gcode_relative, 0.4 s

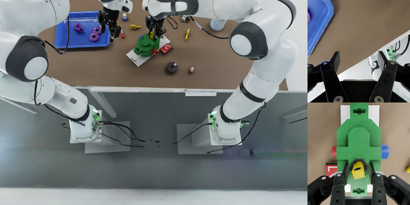R 412 16 93, -18 19 -97, 73 68 0, 40. L 331 246 193, -28 31 -91, -74 -67 0, 68. Camera -281 14 1001, 31 -1 -95, 1 -100 1

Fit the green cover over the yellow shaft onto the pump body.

T1 G91 G1 X0.3 Y-0.1 Z0.6 A0.0 B0.0 C0.0 S0.6
T2 G91 G1 X0.0 Y0.0 Z0.0 A0.0 B0.0 C0.0 S67.5
